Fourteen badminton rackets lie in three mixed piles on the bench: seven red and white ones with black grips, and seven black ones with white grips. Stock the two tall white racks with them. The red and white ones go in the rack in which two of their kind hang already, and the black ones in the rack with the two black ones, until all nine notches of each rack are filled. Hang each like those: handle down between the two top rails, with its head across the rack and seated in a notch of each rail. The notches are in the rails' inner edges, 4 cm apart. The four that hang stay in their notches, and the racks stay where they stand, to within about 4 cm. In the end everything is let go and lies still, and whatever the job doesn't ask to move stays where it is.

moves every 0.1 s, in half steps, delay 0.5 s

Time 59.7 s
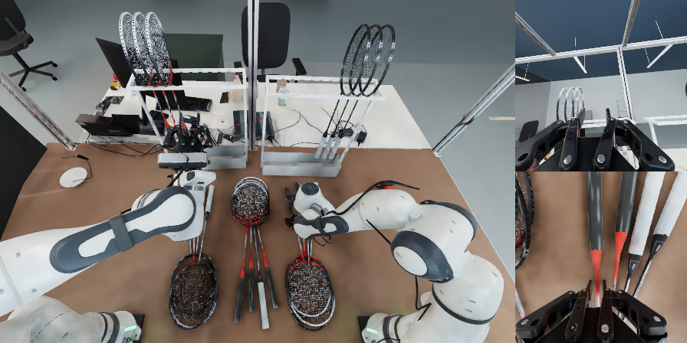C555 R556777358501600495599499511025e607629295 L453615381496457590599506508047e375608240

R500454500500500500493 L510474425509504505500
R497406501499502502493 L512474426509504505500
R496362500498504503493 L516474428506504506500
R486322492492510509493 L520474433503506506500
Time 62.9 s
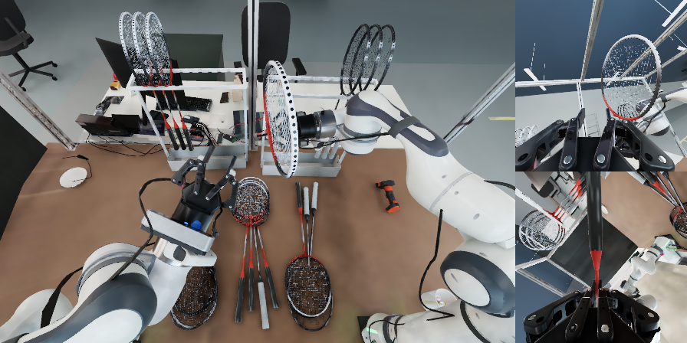C555 R500626375401507486516564425008e621615278 L487589325541449576591523466047e357614218

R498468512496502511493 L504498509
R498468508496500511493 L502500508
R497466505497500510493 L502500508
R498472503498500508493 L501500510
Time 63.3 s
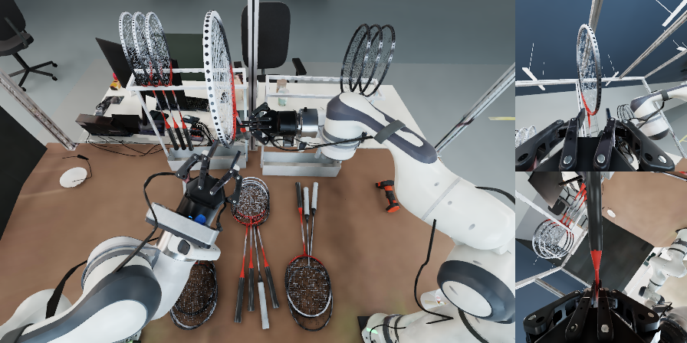C555 R487620377400506500504557418008e617615277 L489588327541450576591523466047e359613220

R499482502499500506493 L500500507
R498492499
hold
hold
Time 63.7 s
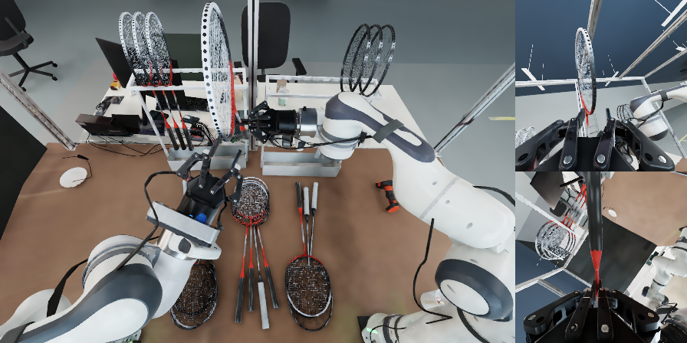C555 R486619379400504501502556417008e617616278 L489588327542449575591524465047e359613221

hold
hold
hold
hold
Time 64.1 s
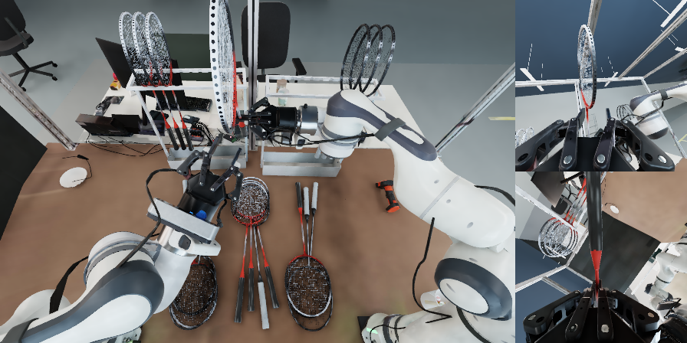C555 R486616379400501501500555417008e617616278 L489588328543449575591524465047e360613221

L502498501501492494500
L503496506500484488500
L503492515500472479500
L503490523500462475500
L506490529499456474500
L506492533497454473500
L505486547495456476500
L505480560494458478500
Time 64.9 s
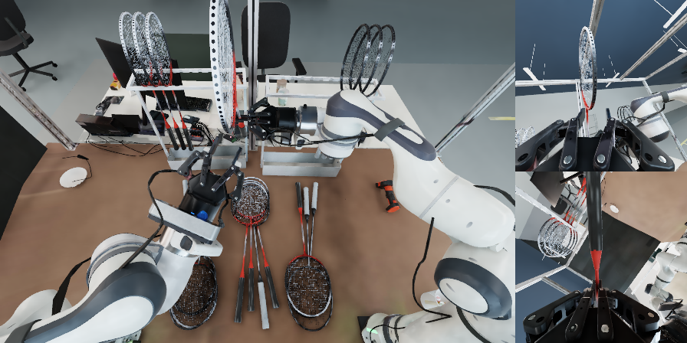C555 R486616379400501501500555416008e616616278 L489587328539448576592520467047e361612222

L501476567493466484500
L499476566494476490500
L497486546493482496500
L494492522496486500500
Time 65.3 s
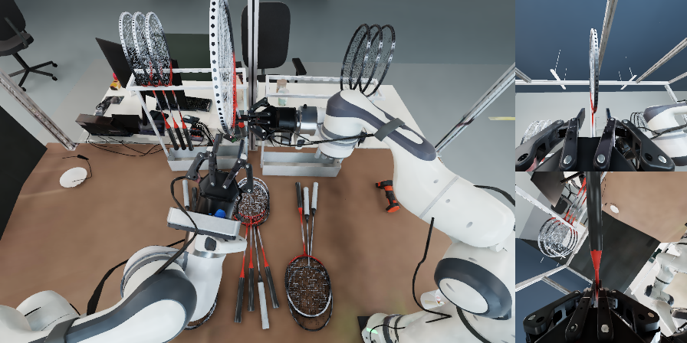C555 R486616379400501501500555417008e616616278 L490584330517442580598507483047e370610227

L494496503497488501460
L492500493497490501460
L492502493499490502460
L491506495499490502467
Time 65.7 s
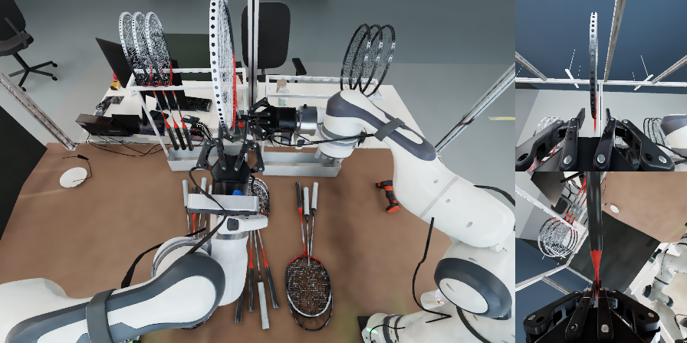C555 R486616379400501501500556417008e616616278 L491581339503443582600498495047e378608237

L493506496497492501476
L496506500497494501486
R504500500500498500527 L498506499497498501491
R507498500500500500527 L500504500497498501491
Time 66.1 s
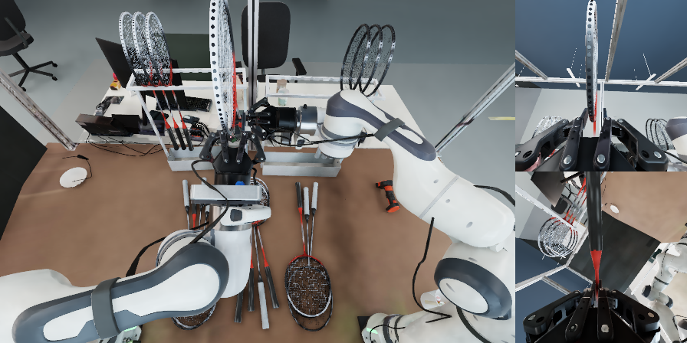C555 R486616379400501501500556417008e616616278 L491579341501443582600497497029e380608239

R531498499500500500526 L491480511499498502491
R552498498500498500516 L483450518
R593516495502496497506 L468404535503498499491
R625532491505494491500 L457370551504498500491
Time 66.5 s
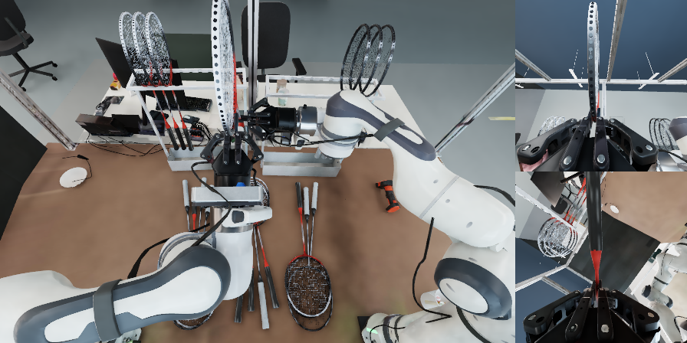C555 R486616379400501501500556417008e617616278 L490579341499443582600498500010e380608239

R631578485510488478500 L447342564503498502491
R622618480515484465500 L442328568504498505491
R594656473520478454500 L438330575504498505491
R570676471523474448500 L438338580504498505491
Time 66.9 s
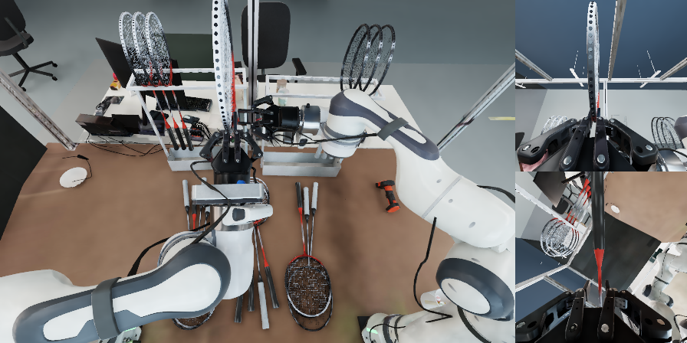C555 R489615380400501501499556417035e618615277 L489578342497444583600498502010e380608240

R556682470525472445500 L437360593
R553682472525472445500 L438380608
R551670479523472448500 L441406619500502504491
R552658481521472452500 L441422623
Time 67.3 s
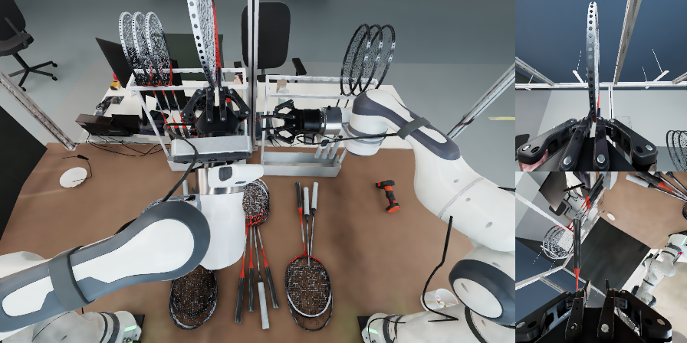C555 R507625381400509497508560420035e623613274 L481557352493444583600498507010e380608242

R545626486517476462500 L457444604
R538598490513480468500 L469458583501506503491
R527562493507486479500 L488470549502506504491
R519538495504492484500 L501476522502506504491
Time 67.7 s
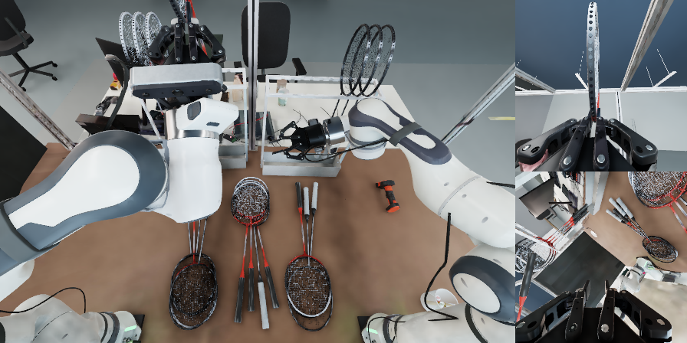C555 R516650378407535489533564430035e624613275 L469537365491443582600498509010e380608246

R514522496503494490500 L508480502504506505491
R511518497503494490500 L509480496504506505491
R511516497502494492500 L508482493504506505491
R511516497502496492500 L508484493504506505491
